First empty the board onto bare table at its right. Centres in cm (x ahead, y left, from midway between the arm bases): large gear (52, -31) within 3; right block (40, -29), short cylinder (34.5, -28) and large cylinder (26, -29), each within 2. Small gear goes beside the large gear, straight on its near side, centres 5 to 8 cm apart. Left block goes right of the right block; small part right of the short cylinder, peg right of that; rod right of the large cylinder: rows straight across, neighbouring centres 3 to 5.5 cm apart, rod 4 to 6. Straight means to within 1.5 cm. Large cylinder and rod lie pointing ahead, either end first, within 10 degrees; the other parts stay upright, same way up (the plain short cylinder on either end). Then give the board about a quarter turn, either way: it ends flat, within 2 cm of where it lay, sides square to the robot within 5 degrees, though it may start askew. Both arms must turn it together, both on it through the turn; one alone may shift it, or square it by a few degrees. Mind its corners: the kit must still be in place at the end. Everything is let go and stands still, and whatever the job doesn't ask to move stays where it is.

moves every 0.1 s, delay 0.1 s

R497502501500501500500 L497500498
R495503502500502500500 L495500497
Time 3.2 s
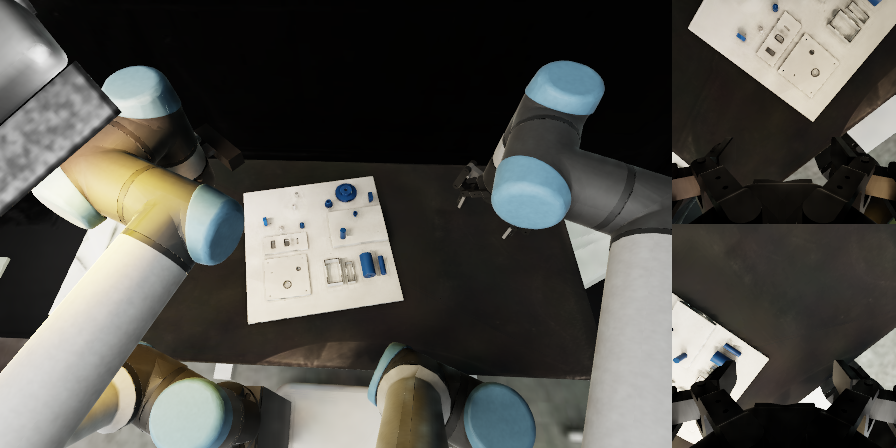C561 R566649336500600498573499431085 L441650336501600497573498432085

R481511509500508500500 L481502488500499500500
R467518514500513500500 L468504480500498500500
R448530522500521500500 L449513468500497500486
R433540529500527500500 L434521458500496501486
R421551533500531500500 L423533451500495501477
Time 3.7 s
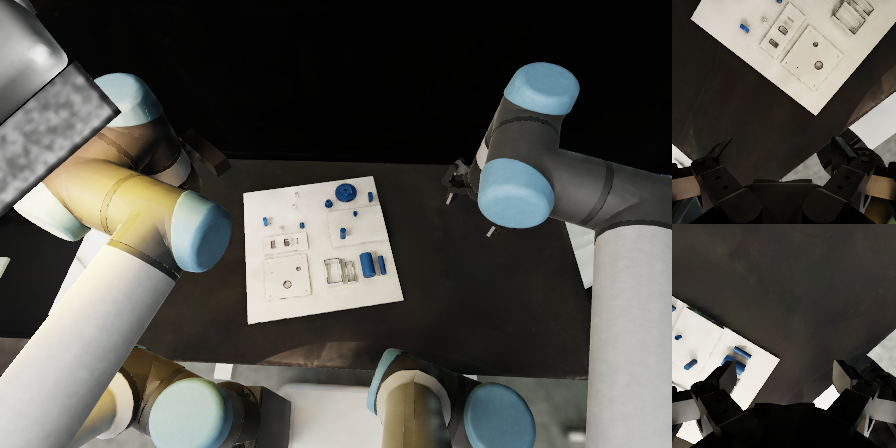C561 R559652340500600499565499424085 L435650332501600498574498433085

R414559536500534500500 L416542447500494501477
R410567536500535500500 L413552445501494501480
R408572536500536500500 L412560443501494500487
R408574536500536500500 L412565443501494500492
R407575536500536500500 L413568443501494500500
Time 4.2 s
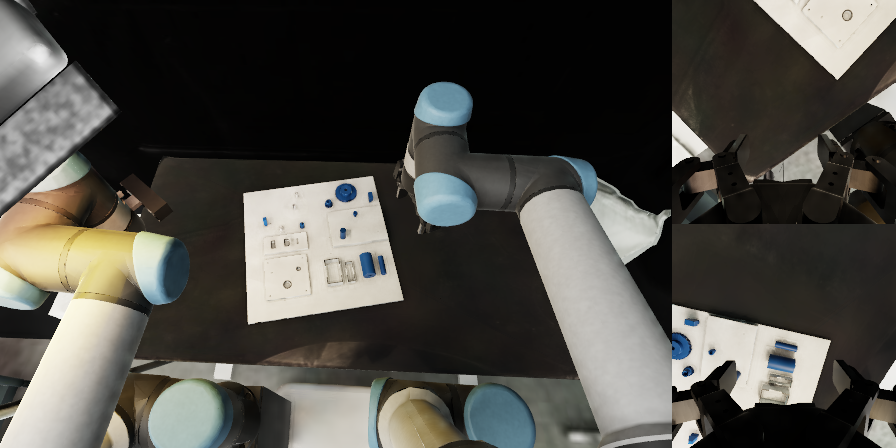C561 R534669352500600500535500406085 L410662317500600499578499437061

R410572534500535500500 L424568449500495500500
R413568533500533500500 L434566455500496501500
R428560527500528500500 L453560466500497500500
R442553522500522500500 L469554476
R461541514500515500500 L482543484
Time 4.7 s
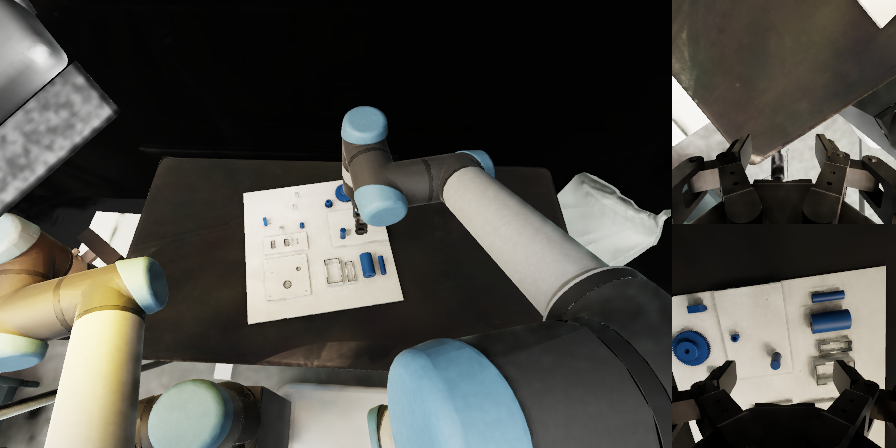C561 R509689362500600500501500400085 L388681304500600500581500441058

R476531508500509500500 L491534490
R487521504500505500500 L496523494
R493513501 L498515496
R497507500 L500509497
R498505499 L500506497
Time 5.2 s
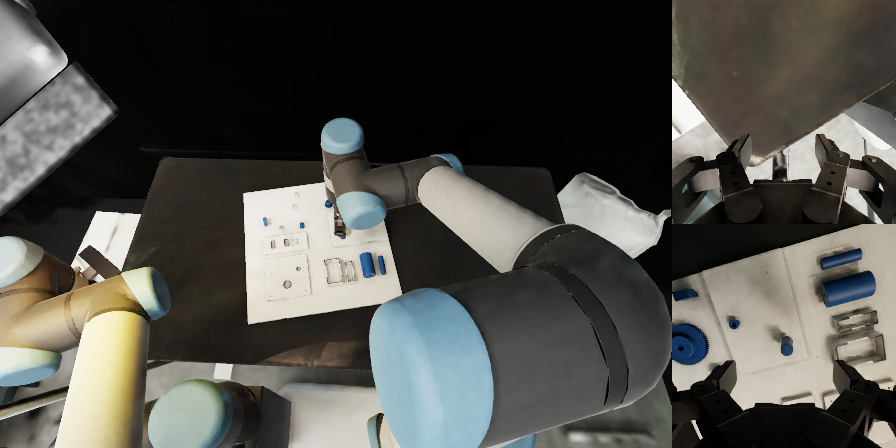C561 R501698365500600501490501400085 L385690301500600501581500441058

R499503498 L501504497
R499503498 L501503497
R500502498 L501503497
R500501498 L500502498
hold
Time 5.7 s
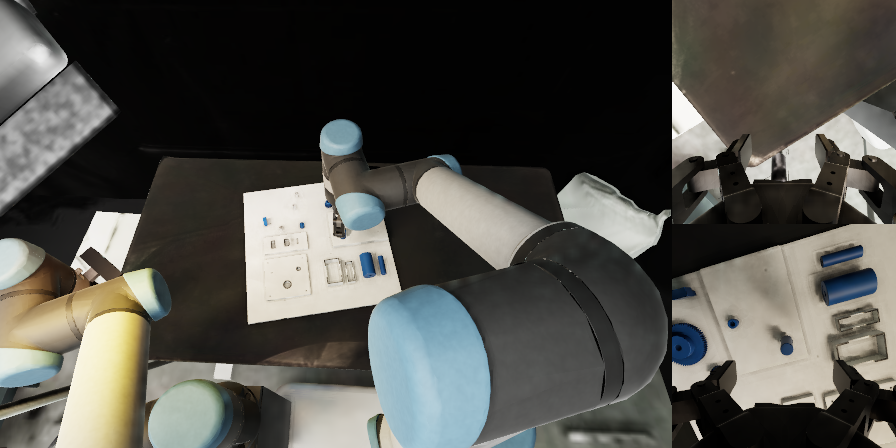C561 R501698365500600500490500401085 L385691301500600500581500441058

hold
hold
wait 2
R501505500500500500460
R501510500500500500460
R501518500500500500460
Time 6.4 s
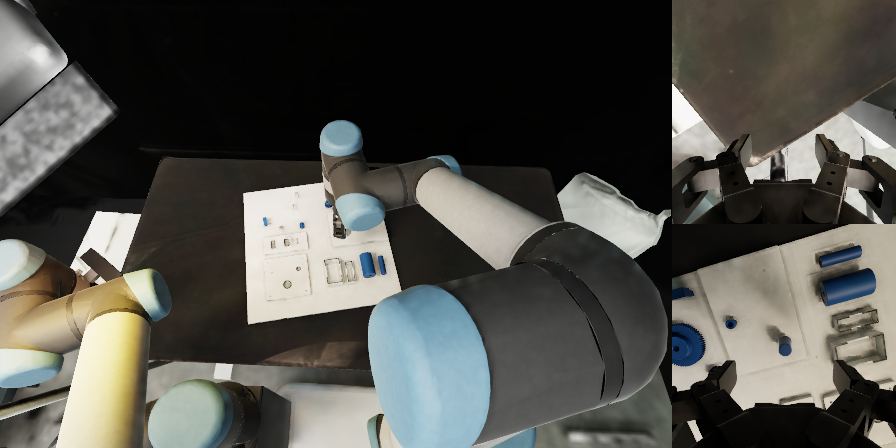C561 R501699365500600500490500401085 L385691300501600500581500442058

R501526500
R501531500500500501461
R501533500500500501475
R501532500500500501488
R501530500500500500491
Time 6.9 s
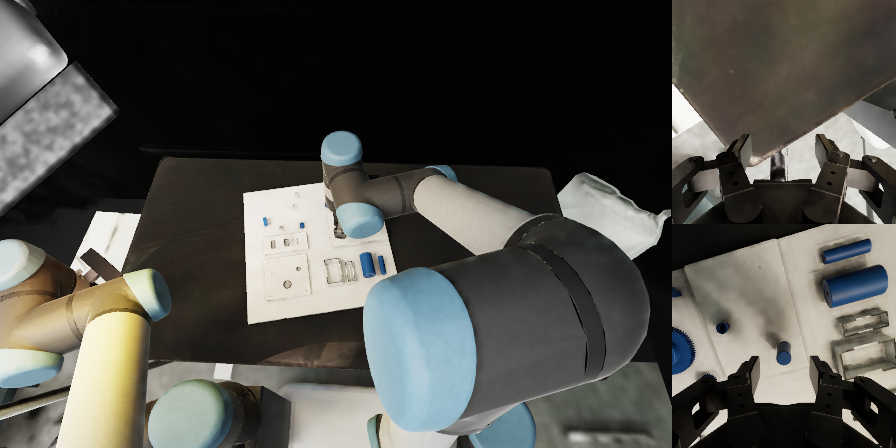C561 R501706364500600500490500400042 L385691300501600500581500442058

R501524501
R501518501
R501511501500500500464
R501505501500500500464
R501502501500500500464
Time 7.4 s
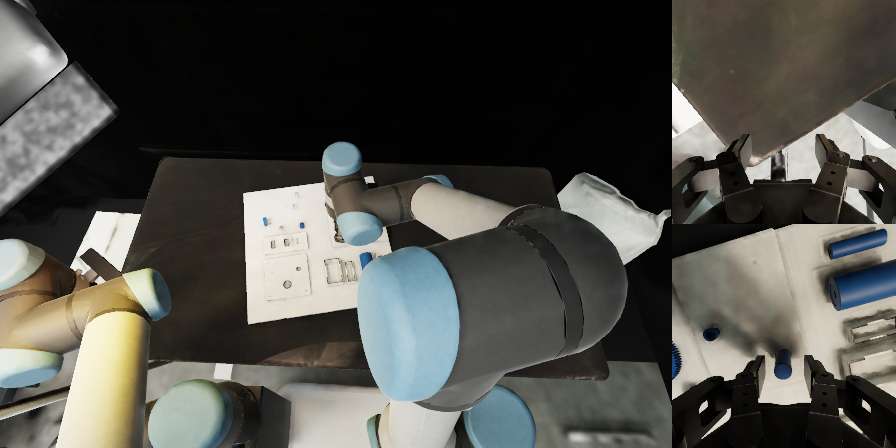C561 R501713364500600500490500400036 L385691301501600500581500442058

hold
R501500501500500500474
R501500501500500500486
R501500501500500500485
R501501501500500500485
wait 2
R501494501
R501488501
R502474501
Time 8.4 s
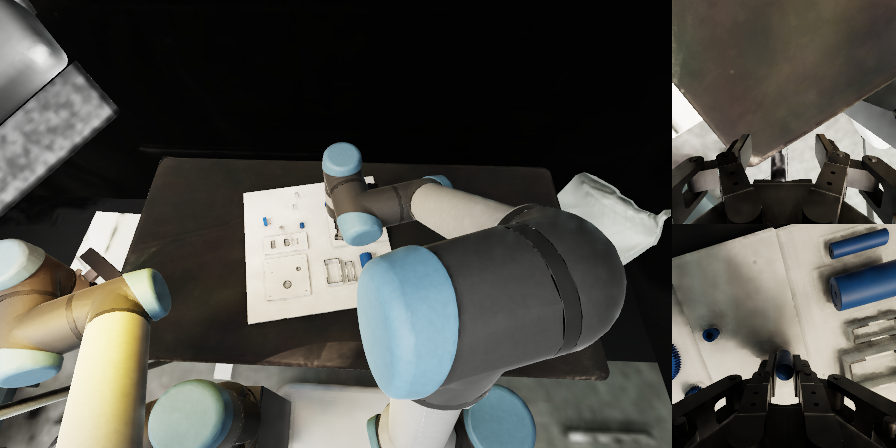C561 R501713364500600500490500400015 L385691301501600500581500442058

R502463500
R511459497
R520458494
R541468487500499500490
R559477481501498500490
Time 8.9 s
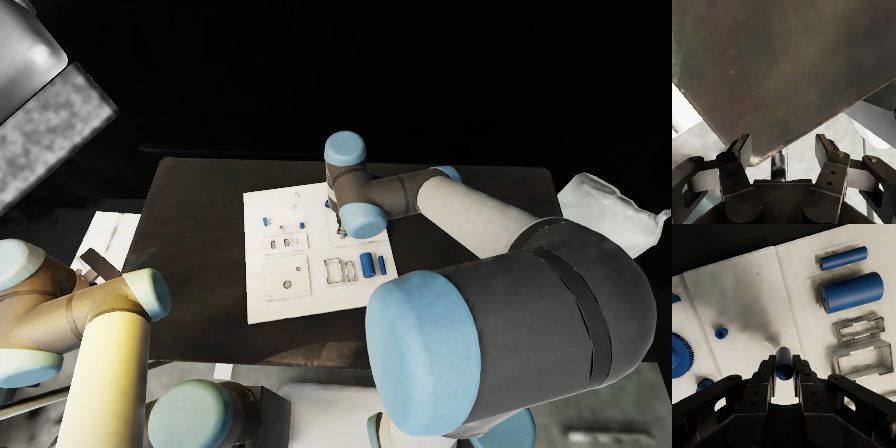C561 R503704363500600499490499400015 L385691301501600500581500442058

R577487475500497500490
R588493470500496500490
R595496467500496500490
R598498465500496500490
R600499464500496500490
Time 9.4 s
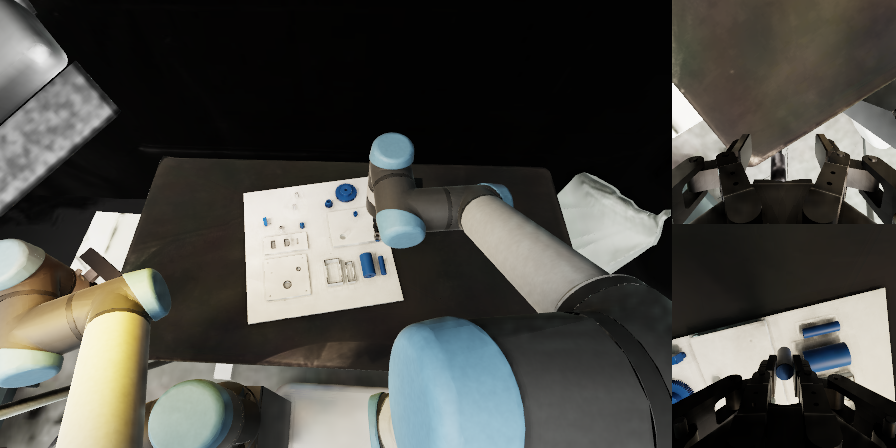C561 R526699356500600499493499400015 L385691301501600500581500442058

R600500464501496500490
R599506464501496500490
R598512464501496500490
R585522469500497500490
R572529473
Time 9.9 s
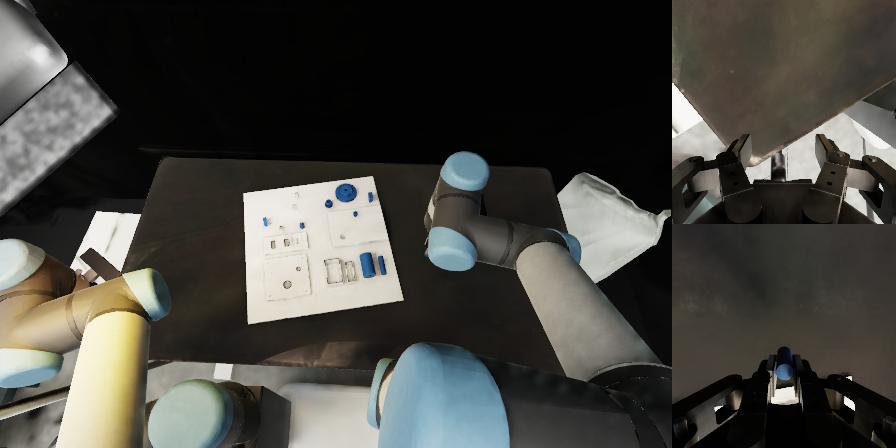C561 R556701346500600500498500400015 L385691301501600500581500442058

R551534481
R533536488
R519532493
R510527496
R505518498
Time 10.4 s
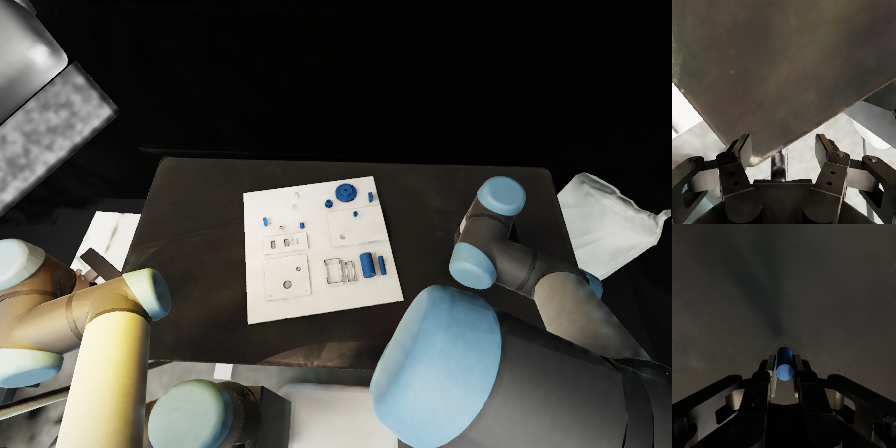C561 R571710341500600499499499400015 L385691301501600500581500442058

R503511499
R502505500
R501502500
hold
hold
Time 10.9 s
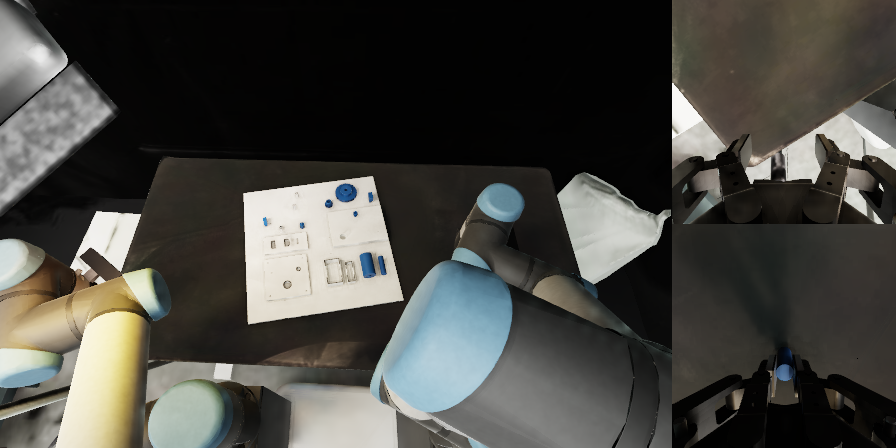C561 R572714341500600500499500400015 L385691301501600500581500442058

hold
hold
R500499500500499500514
R500500500500499500513
R500499500500499500513
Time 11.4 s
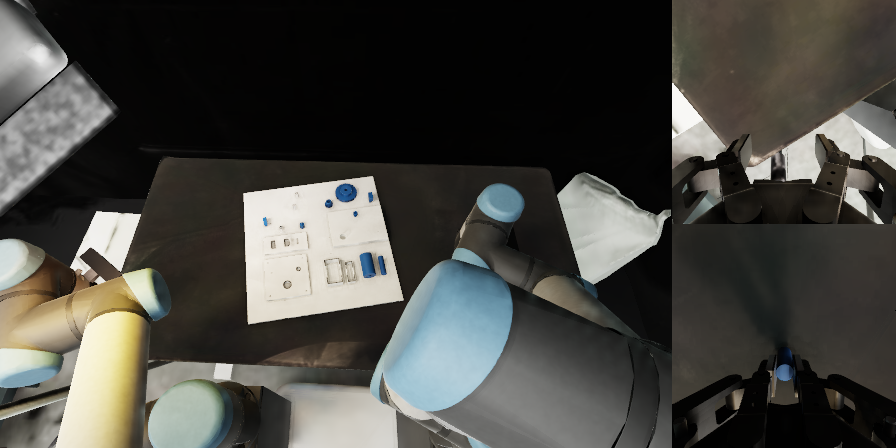C561 R572714341500600500499500400015 L385691301501600500581500442058

R500498500500500500513
R500493500500500500512
R500488500
R500480501
R500474501
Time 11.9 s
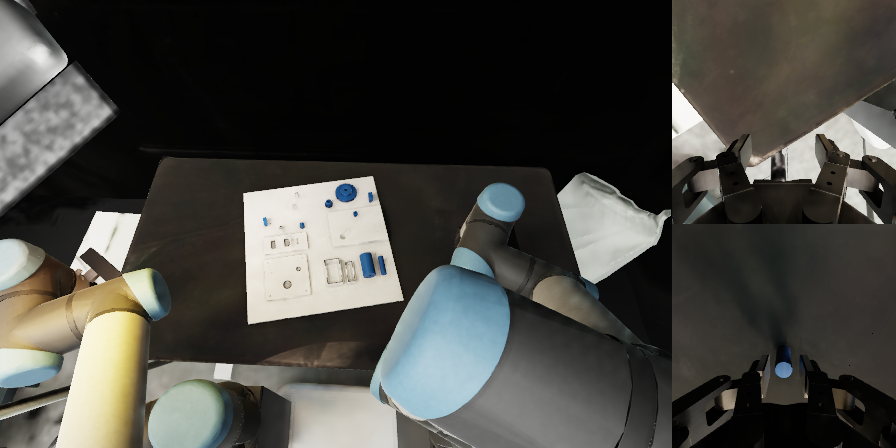C561 R572713340500600499500499400028 L385691301501600500581500442058

R492476505501503500500
R483480507501506500500
R461486515501513500500
R440492522500520500500
R419495529500527500500
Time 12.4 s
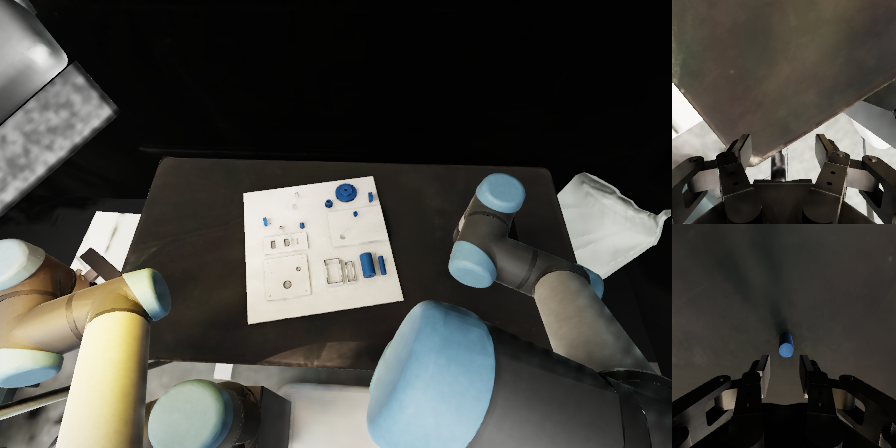C561 R568707342500600500495500400028 L385691301501600500581500442058

R404498534500531500500
R394499537500534500500
R389499538500536500500
R386500539500537500500
R385500539501537500500
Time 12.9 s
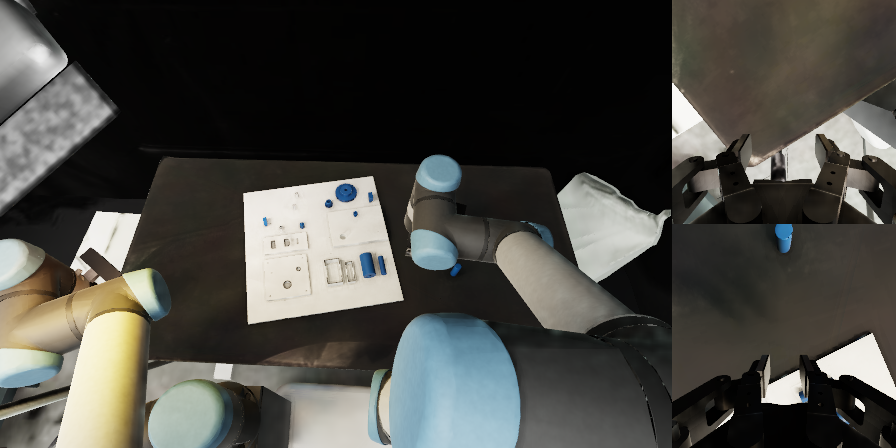C561 R541706351500600499464499407028 L385691301501600500581500442058

R384500539501537500500
R383501538500538500500
R383501538500538500500
R383501538500538500500
R388503536500536500500
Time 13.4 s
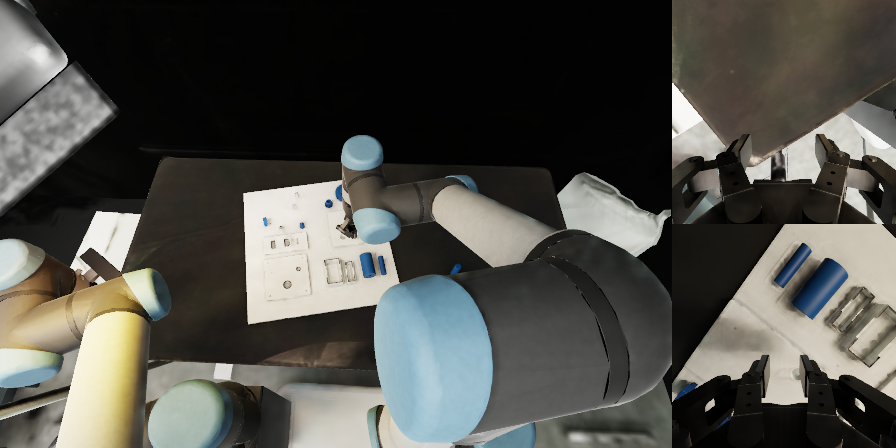C561 R507706363500600500431500428028 L385691301501600500581500442058

R393506534500534500500
R413510527500527500500
R432513520500521500500
R455514512500514500500
R472513507500508500500
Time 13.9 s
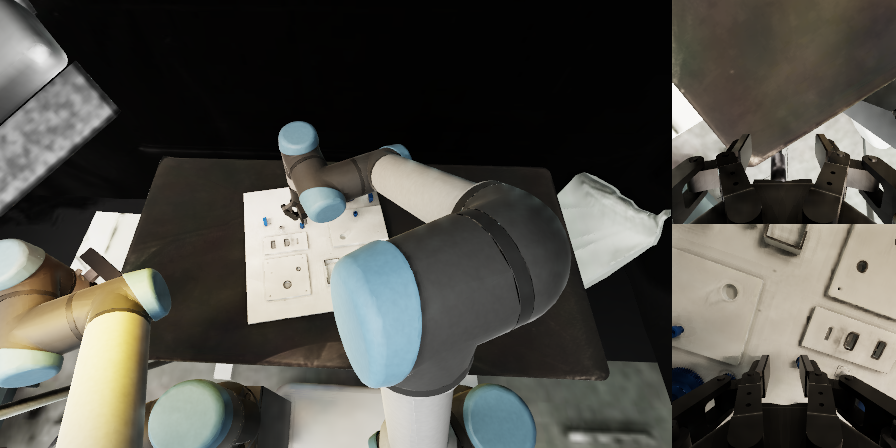C561 R479707373500600500411500454028 L385691301501600500581500442058

R484510503500504500500
R491507502
R495504501
R496503501
R497502501
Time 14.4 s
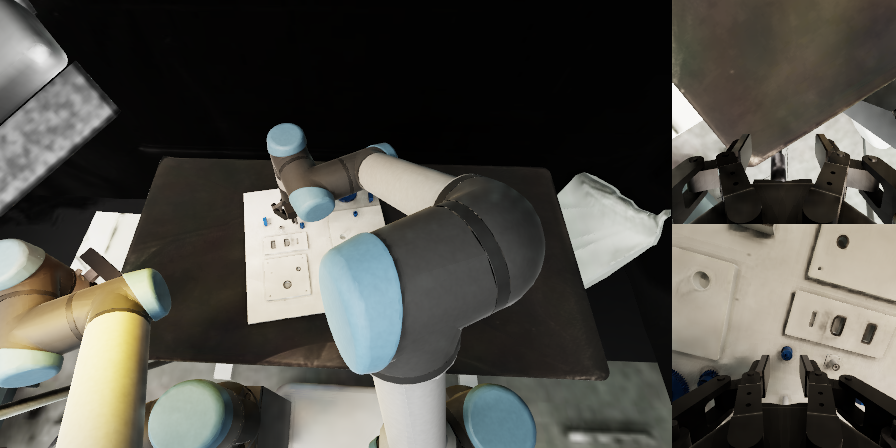C561 R474710374500600500409500458028 L385691301501600500581500442058

R497501501
R498501500
hold
hold
hold
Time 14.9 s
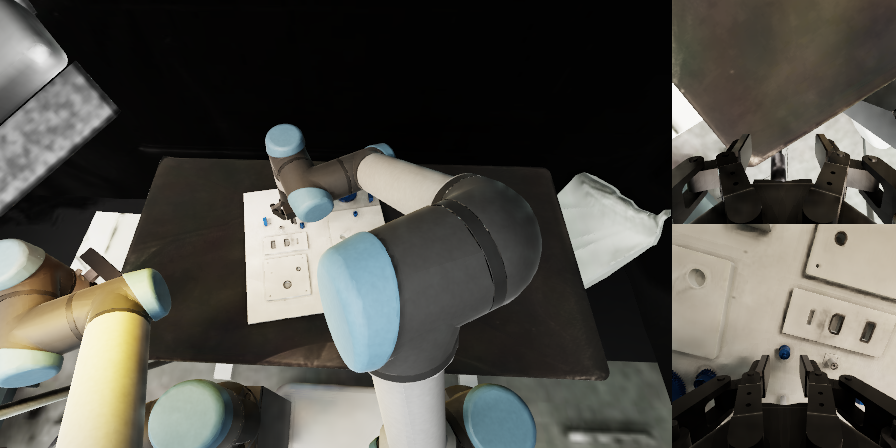C561 R473710374500600500409500459028 L385691301501600500581500442058

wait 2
R501503500500504500505
R501506500500508500505
R501512500500515500505
R501517499500521500505
R501520499499522500500
R501522499499521500500
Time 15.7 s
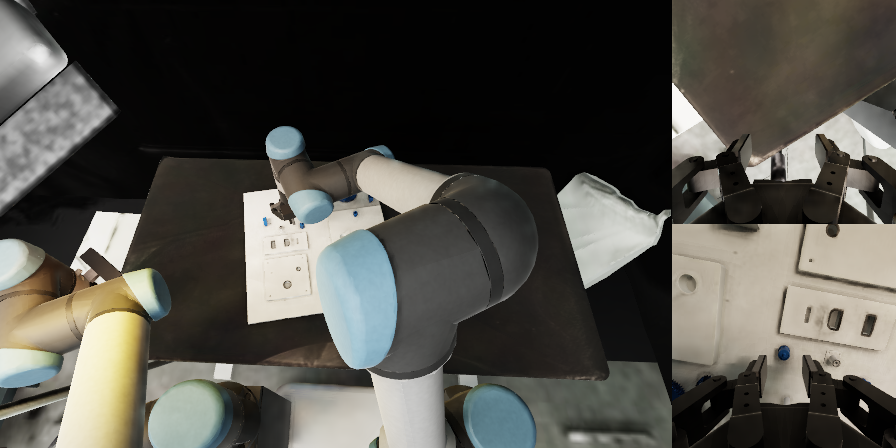C561 R473712374500600501405500468033 L385691301501600500581500442058

R501521499499515500500
R501520499499510500500
R501516498500506500500
R501513498
R501507498500501500467
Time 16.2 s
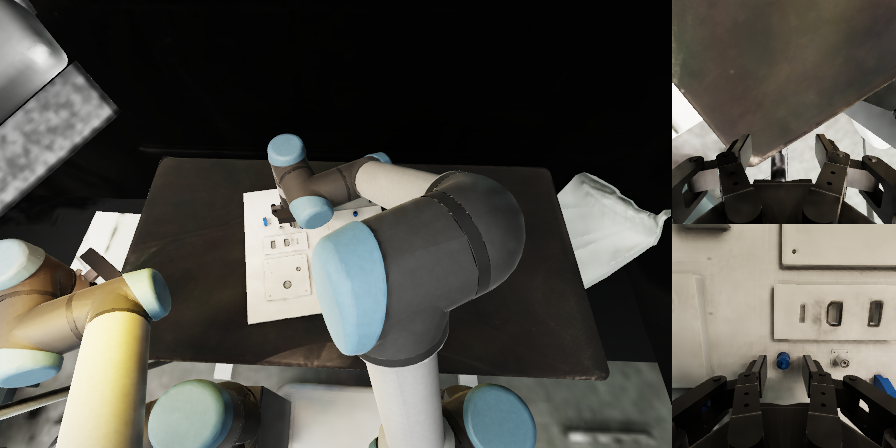C561 R473718374500600500401500483033 L385691301501600500581500442058

R501503499500501500467
R501501499499500500467
R501501499
R501501499499500500477
R501501499499500500489
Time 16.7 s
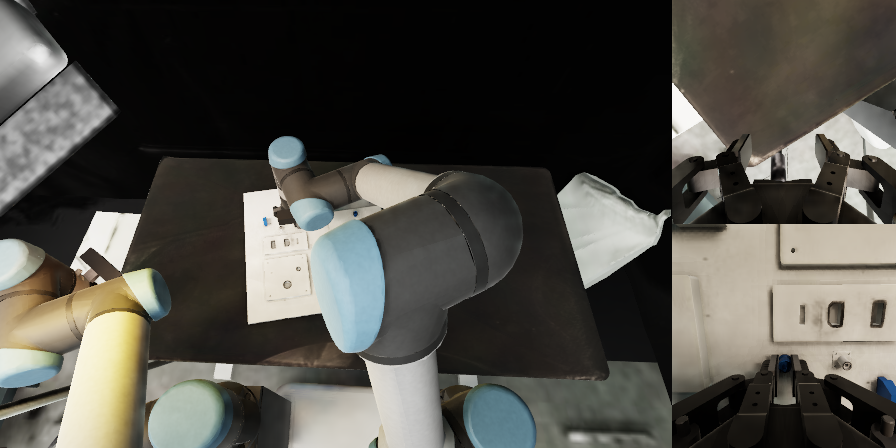C561 R473719374500600500401500484011 L385691301501600500581500442058

R501501499500500500489
R501501499500500500489
R501494499
R501487499
R505473498500499500490
R509460498500497500490
R527453493500490500490
R545450488500484500490
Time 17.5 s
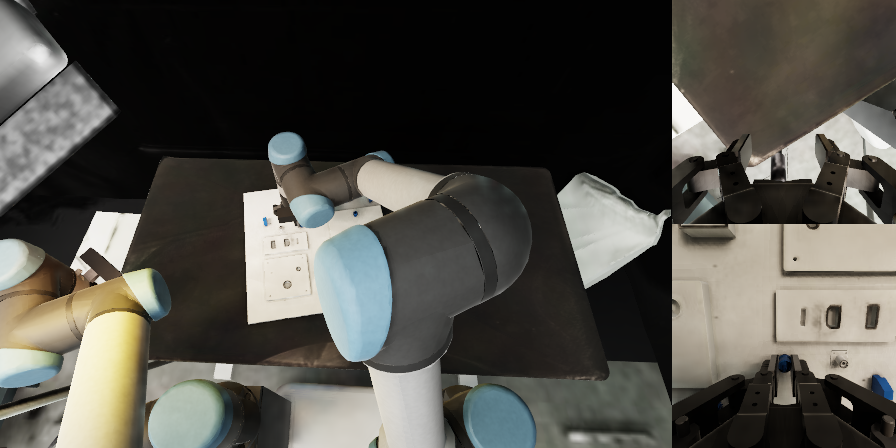C561 R474714373500600500402500482011 L385691301501600500581500442058

R570460480500475500490
R589472473500468500490
R603483468501463500490
R611491464501459501490
R615495463501458501490
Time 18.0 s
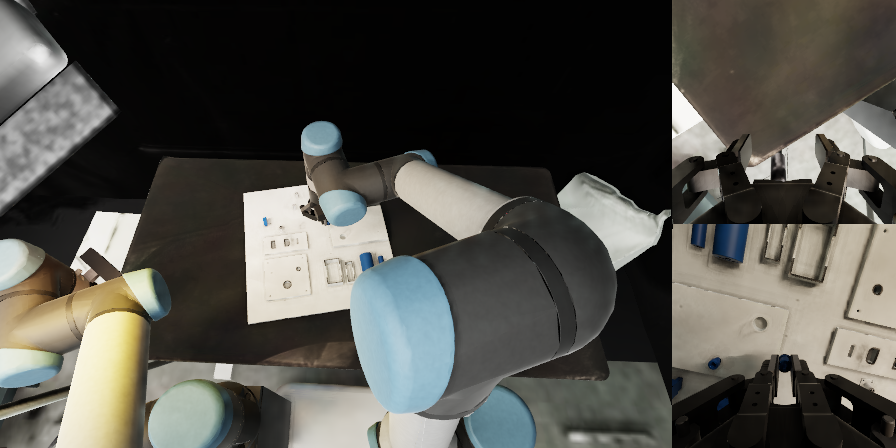C561 R495703368500600499410500457011 L385691301501600500581500442058

R617498462501457500490
R617499461501457500490
R617499461501457500490
R617499461500457500490
R618500461500457500490
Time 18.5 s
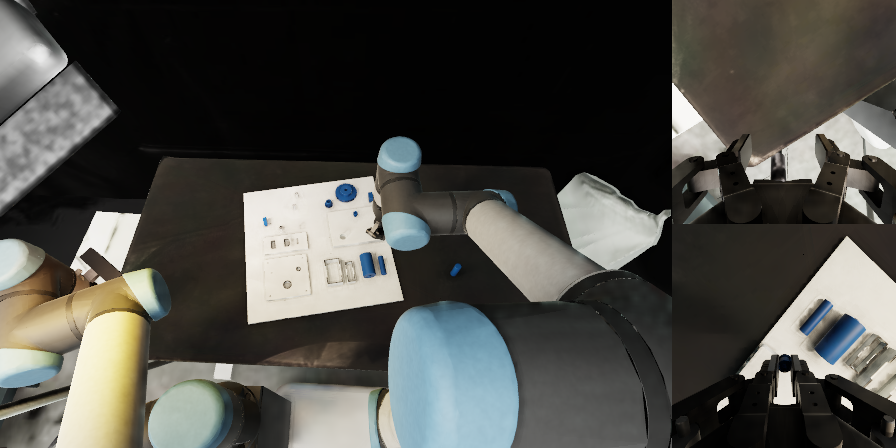C561 R530702357500600500437500422011 L385691301501600500581500442058

R617500461500457500490
R617500461500457500490
R609502463500460500490
R601503465500463500490
R578511472500471500490
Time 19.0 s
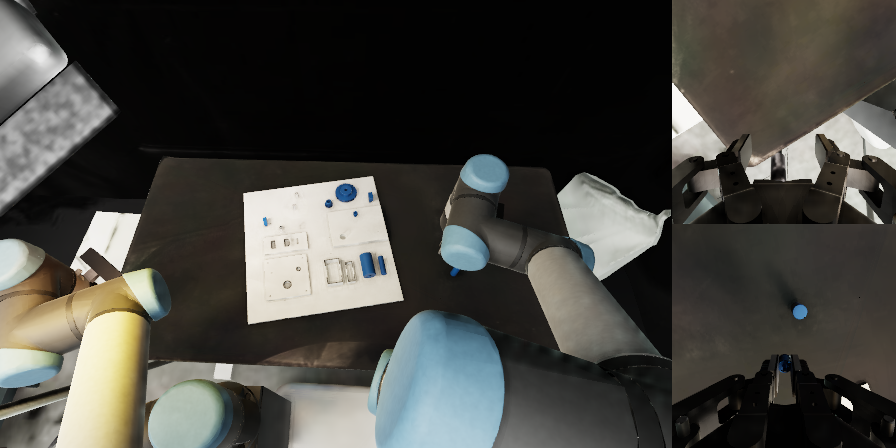C561 R565702347499600500477499403011 L385691301501600500581500442058

R557519479500479500490
R535529486501487500490
R520536492501492499490
R511540495501496499490
R505541497
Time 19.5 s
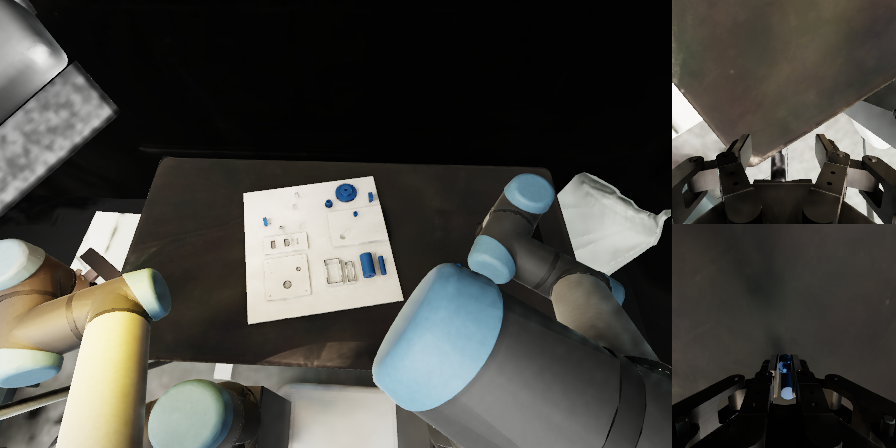C561 R582709341499600500498500400011 L385691301501600500581500442058

R502535498
R501529498
R501519499
R501512499
R501507499
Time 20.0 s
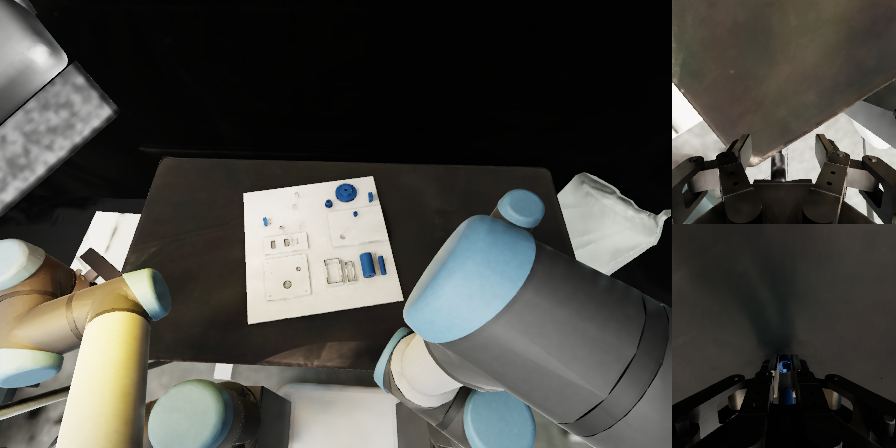C561 R583718341500600500500500400011 L385691301501600500581500442058

R501503499
R501502499
hold
hold
hold
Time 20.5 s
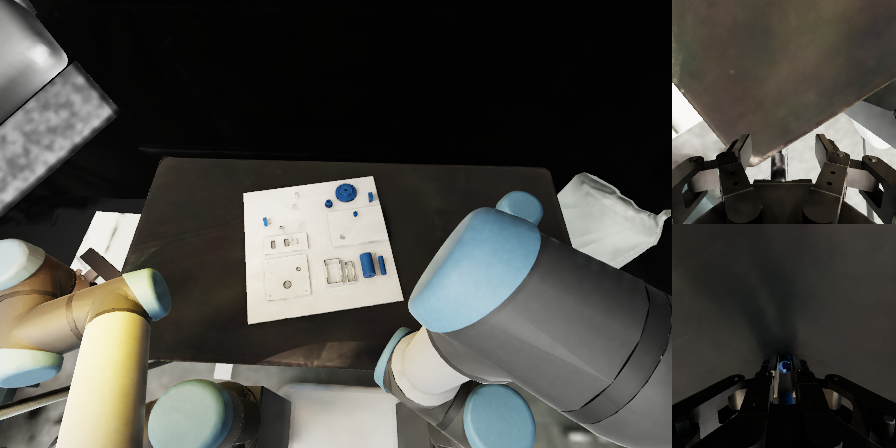C561 R583720341500600500500500400011 L385691301501600500581500442058

hold
hold
R500500500500500500514
R500500500500500500514
R500499500500500500514
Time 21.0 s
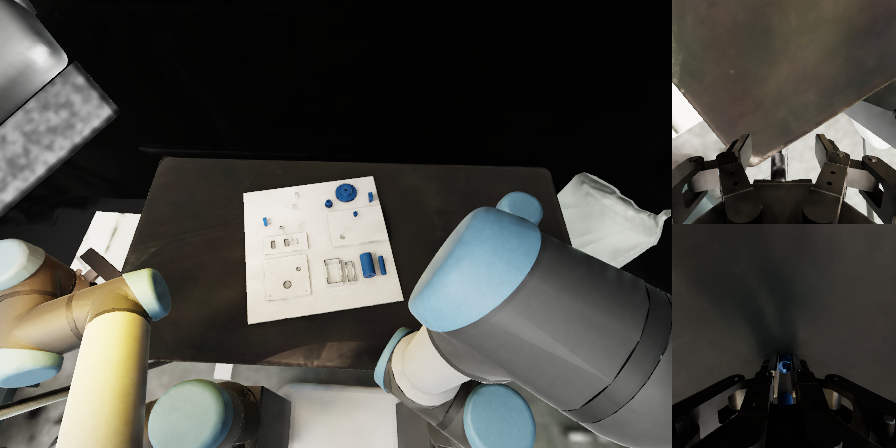C561 R583720340500600500500500400011 L385691301501600500581500442058

R500498500500500500514
R500492500500500500511
R500485500
R500471500
R500459501
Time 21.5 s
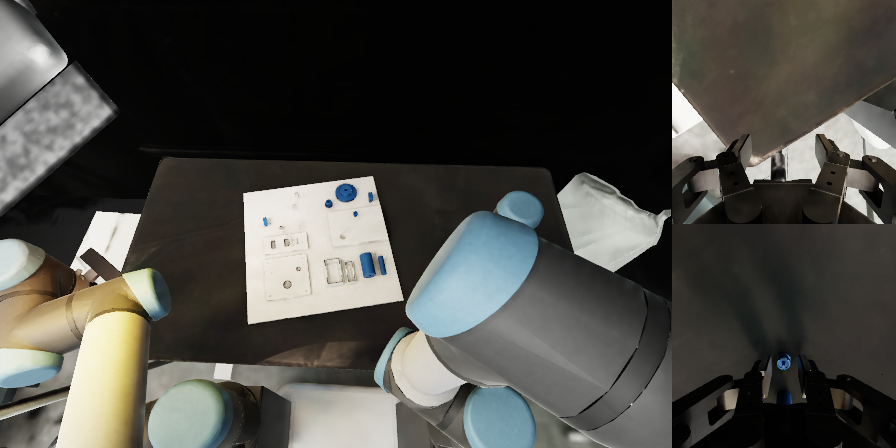C561 R583719340500600500500500400025 L385691301501600500581500442058

R494452505
R487449509
R468458519500501500500
R451468529
R433479539500503500500
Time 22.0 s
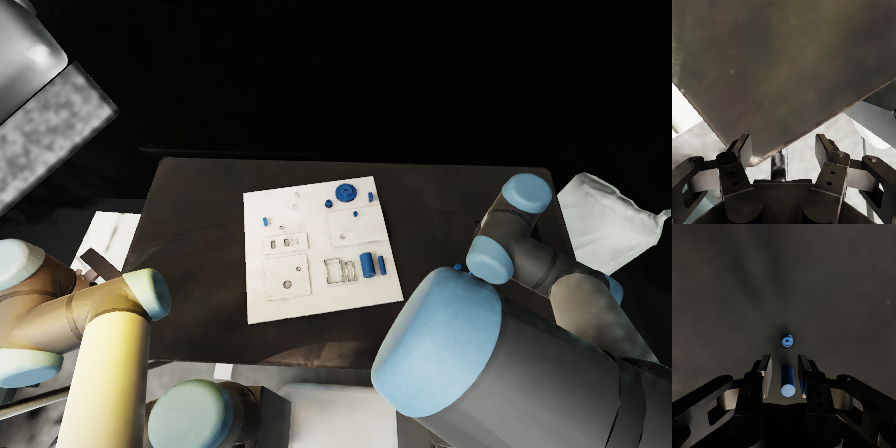C561 R580706342500600500499500400025 L385691301501600500581500442058

R420488546500503500500
R411493551500504500506
R405496553500504500506
R402498554500504500506
R401499555500503500506
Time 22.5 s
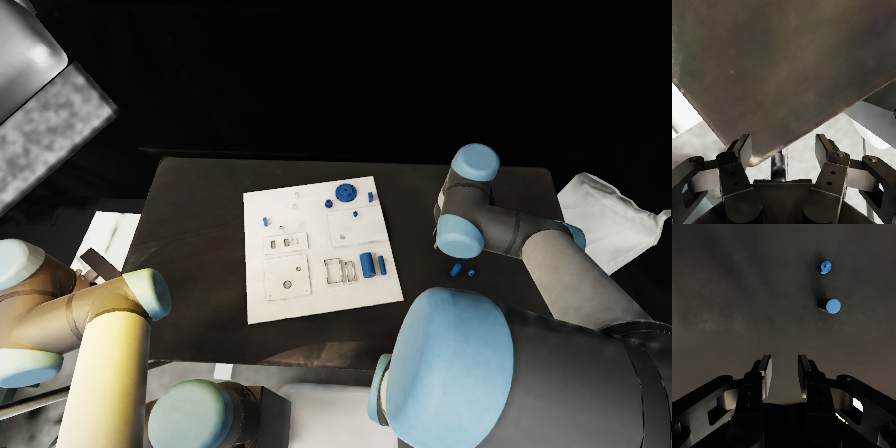C561 R557702355500600500496500400027 L385691301501600500581500442058

R400499555500503500500
R400500555500503500500
R404504552500503500500
R407508550500503500500
R423514541
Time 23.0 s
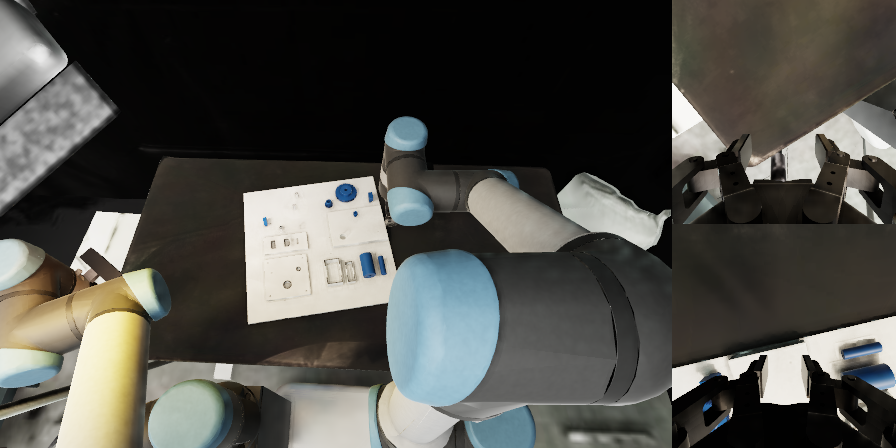C561 R528702372500600500492500400031 L385691301501600500581500442058

R438518532
R458518521
R473516513
R484511508
R491507504
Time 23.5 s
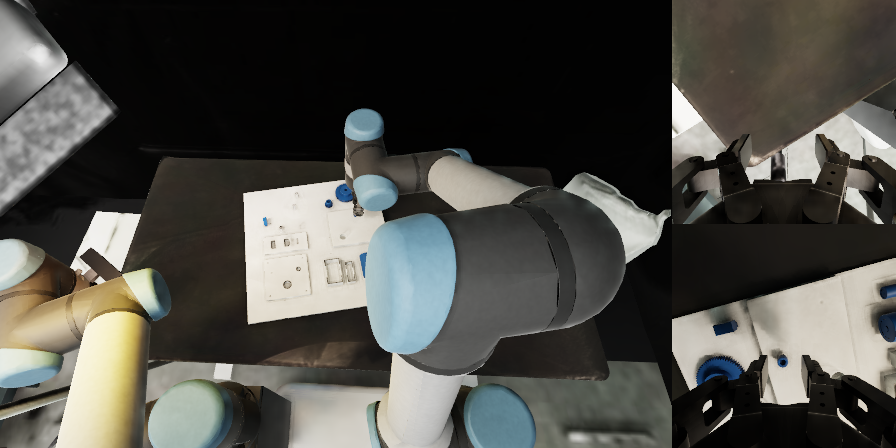C561 R511707380500600499491499400031 L385691301501600500581500442058

R494503503
R496501502
R497500502
R497499502
R497499501
R498499501
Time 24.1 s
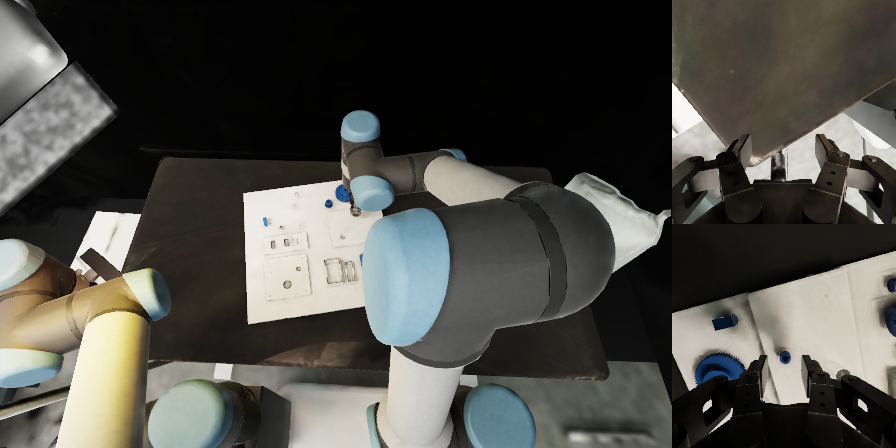C561 R510709381500600499491500400031 L385691301501600500581500442058

hold
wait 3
R500504499
R500508499
R500513498
R500518498
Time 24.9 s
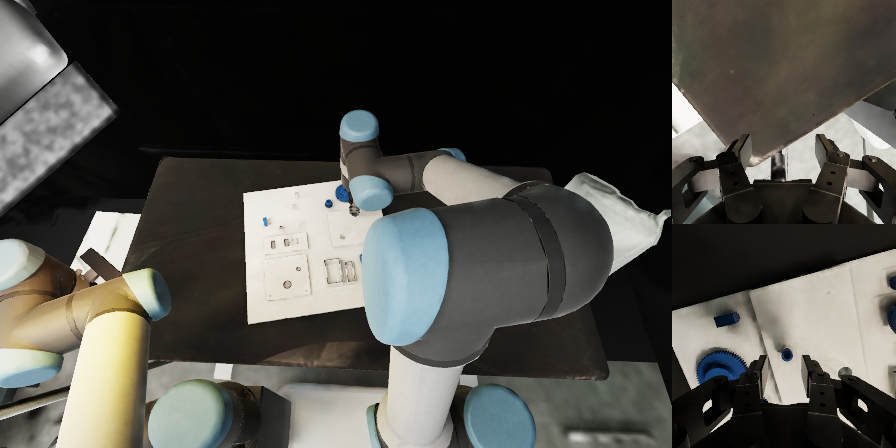C561 R509709382500600500491500400031 L385691301501600500581500442058

R500520497
R500521497
R500518497
R501515497
R501509497500501500469
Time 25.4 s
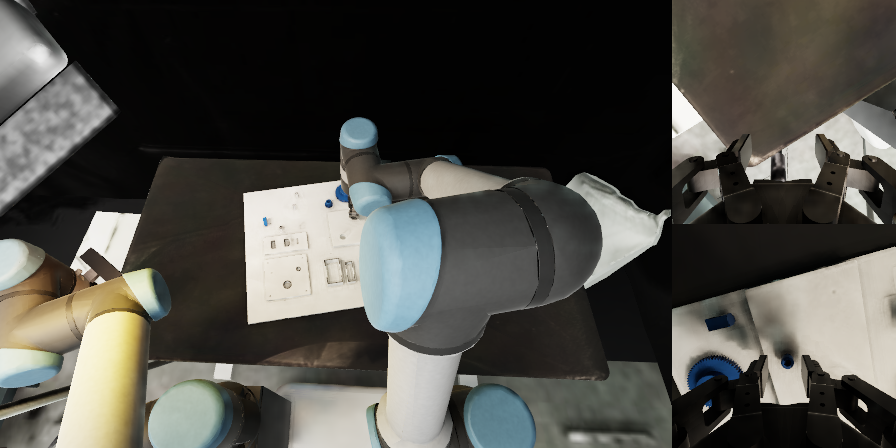C561 R509714382500600500491500400031 L385691301501600500581500442058

R501504497500501500469
R501502498500501500469
R501501498
R501501498499500500479
R501501498499500500488
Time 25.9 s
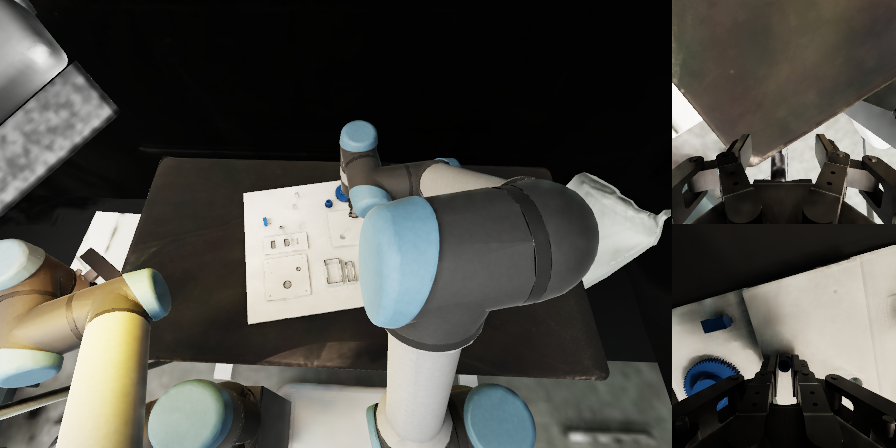C561 R509715381500600500490500400012 L385691301501600500581500442058

R501501498499500500488
R501501498499500500488
R501501498
R501501498
R501494498
R501488498
R501475498
R502463499
R511460494
R521459490
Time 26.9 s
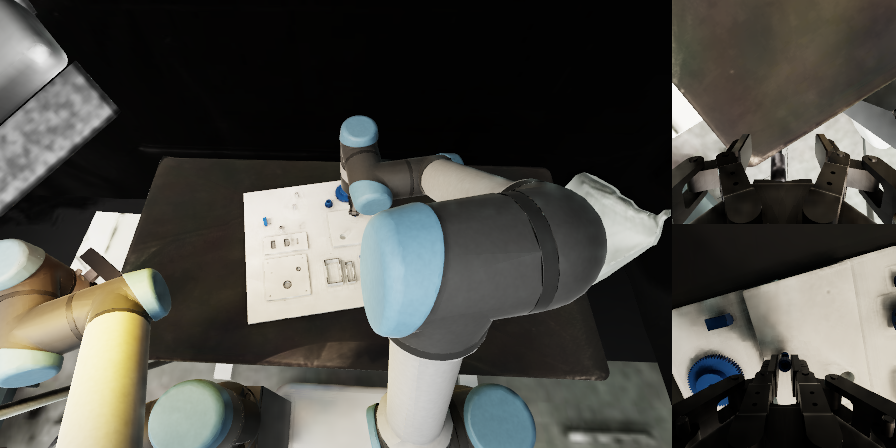C561 R509711381500600499490499400011 L385691301501600500581500442058

R543469480501499500490
R562479471501498500490
R579488461
R590494455500497500490
R597497451500497500490
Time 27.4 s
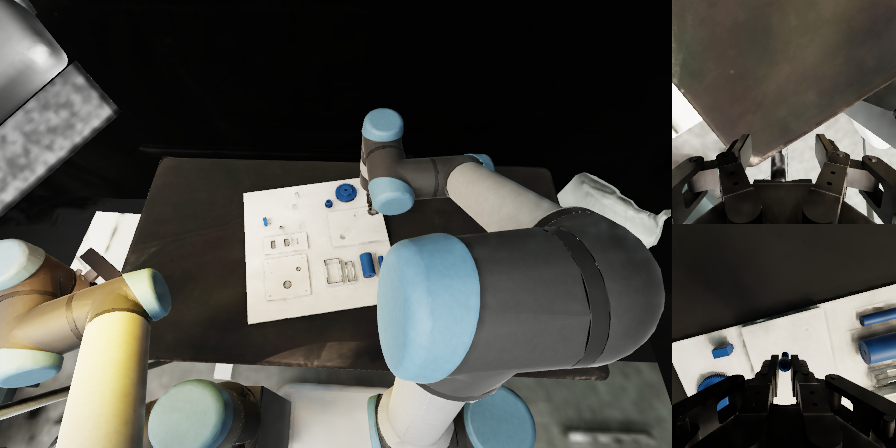C561 R523702375500600500491500400011 L385691301501600500581500442058

R600499449500497500490
R602500448500497500490
R602500447500497500490
R602501447500497500490
R602501447500496500490
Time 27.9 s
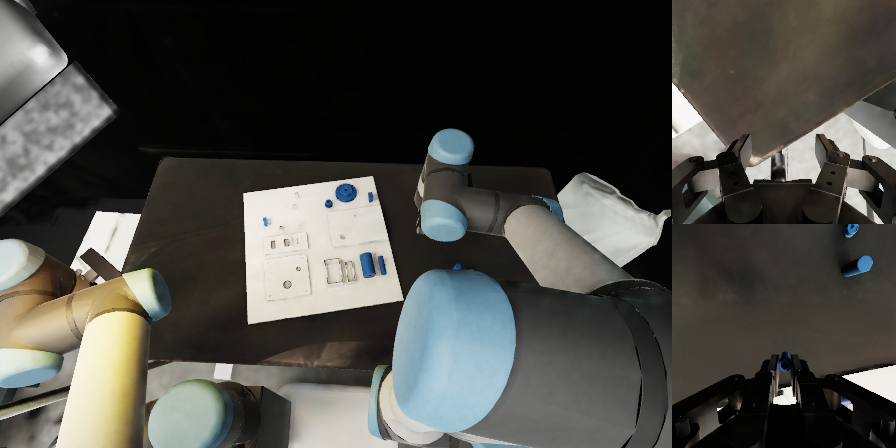C561 R553702361500600500495500400011 L385691301501600500581500442058

R600507448500496500490
R599513448500497500490
R586523454
R573530460500498500490
R551535471
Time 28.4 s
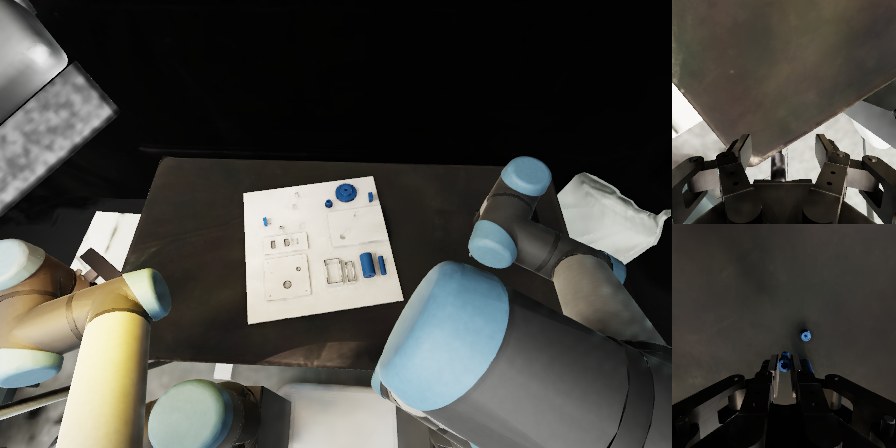C561 R583704346500600500498500400011 L385691301501600500581500442058

R534537480
R519533488
R510528493
R505519496
R502512497
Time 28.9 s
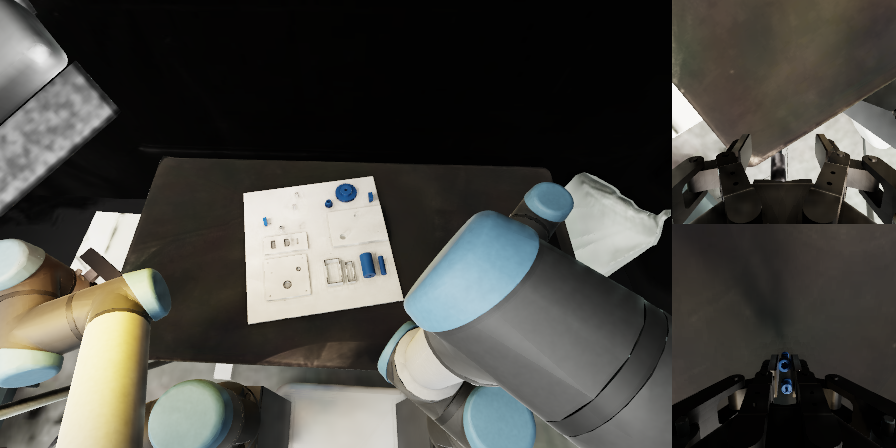C561 R593714341500600500499500400011 L385691301501600500581500442058

R501507498
R500504498
R500502498
R500501498
hold
